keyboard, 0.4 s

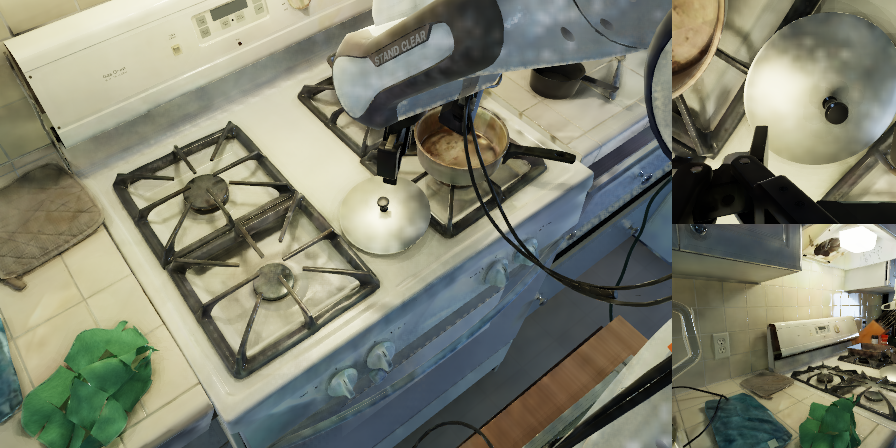R 89 651 584, 3 100 2, -32 2 -95, 74. Camera 784, 0 81 58, 100 1 0

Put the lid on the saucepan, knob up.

> a12 f41 s10 i3 l5
